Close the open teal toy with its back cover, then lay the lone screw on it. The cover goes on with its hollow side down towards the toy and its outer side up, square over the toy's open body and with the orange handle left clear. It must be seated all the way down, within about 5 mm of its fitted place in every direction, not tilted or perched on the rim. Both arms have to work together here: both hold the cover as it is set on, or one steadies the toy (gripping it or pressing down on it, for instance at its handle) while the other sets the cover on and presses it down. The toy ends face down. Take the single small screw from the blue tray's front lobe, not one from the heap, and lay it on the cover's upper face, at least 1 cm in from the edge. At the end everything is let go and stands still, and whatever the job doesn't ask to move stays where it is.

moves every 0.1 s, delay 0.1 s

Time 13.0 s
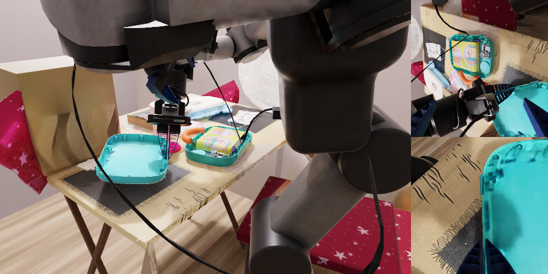C524 R474600442496587451401489488003e531526508 L488542419533577554470563428102e479496318

R505493512502487504498
R504492512502487504498
R503493511501489504498
R503493511501489505498
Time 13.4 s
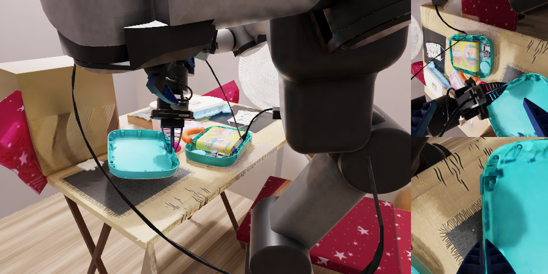C524 R476598447501588453406484470003e532521511 L488542419533577554470563428102e479496318

R504492511502487505498
R504494510501489503498
R502493510501488504498e496486506
R501492512502486505498e496483507
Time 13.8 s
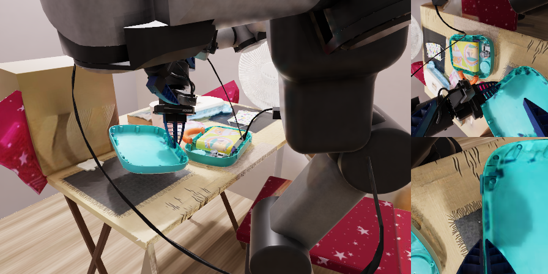C524 R478596451504589454414479453003e532518514 L488542419533577554470563428102e479496318

R500494510502489504498
R501493509501488504498
R502492511502484505498
R500494508502490504498
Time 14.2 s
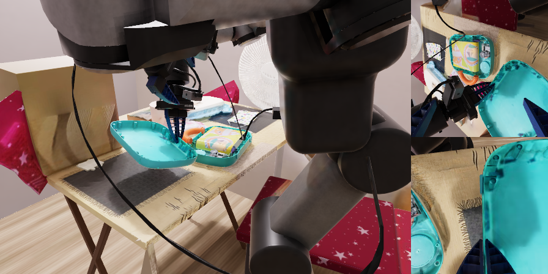C524 R479593455507590457427475437003e531514516 L488542419533577554470563428102e479496318

R499493507501490504498
R500491509501484505498e495484505
R499489511502482506498e494481505
R498490512503482507498
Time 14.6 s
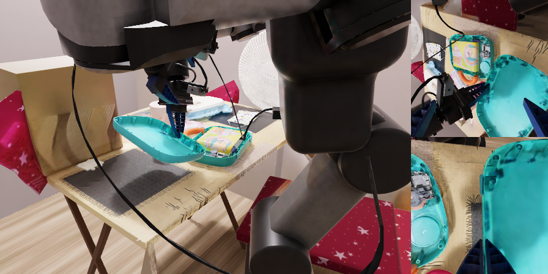C524 R480591458510591460443472423003e530510517 L488542419533577554470563428102e479496318

R499490509502482506498
R499490507502483506498
R498490506502483506498
R498490506502482506498e494484502
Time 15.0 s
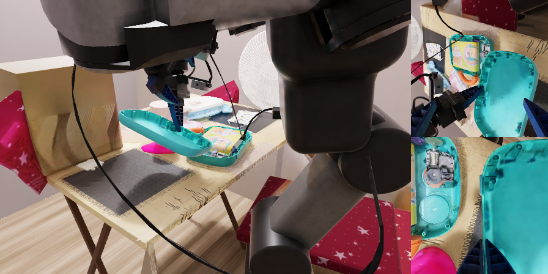C524 R480587462511593466468471410003e529506518 L488542419533577554470563428102e479496318

R497490505502482506498e493482502
R497490505502482506498
R498490502502482506498
R499490501502482506498
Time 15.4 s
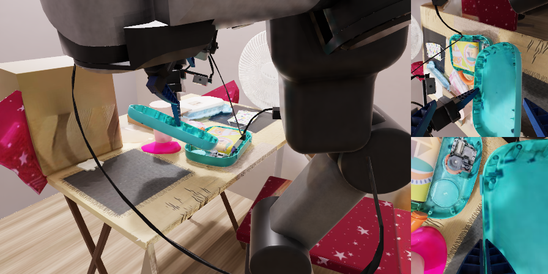C524 R479584464512595471496471404003e527501518 L488542419533577554470563428102e479496318

R499490500502482506498
R498490500502482506498e495484501
R499490498502482506498e494482500
R499489499502482506498
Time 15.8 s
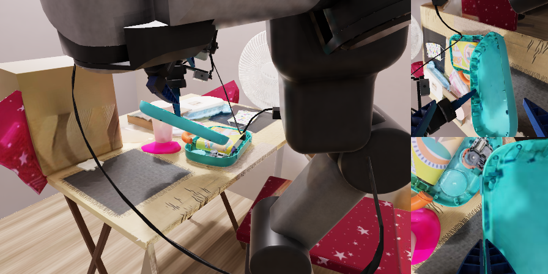C524 R479580464511596476524474406003e526497518 L488542419533577554470563428102e479496318

R500490497502481506498
R500491496502482506498
R501490494502482506498
R502490494502482506498e497485500
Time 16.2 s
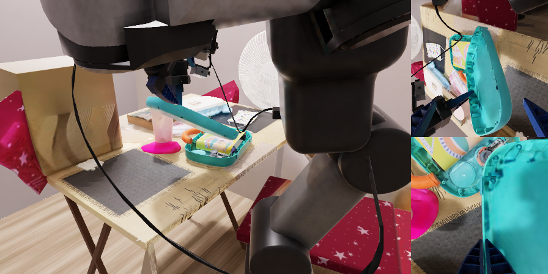C524 R480577462509598481550480416003e524494518 L488542419533577554470563428102e479496318

R502491493502482507498e497484500
R503491494502482507498
R505491492502481506498
R505492491502482506498
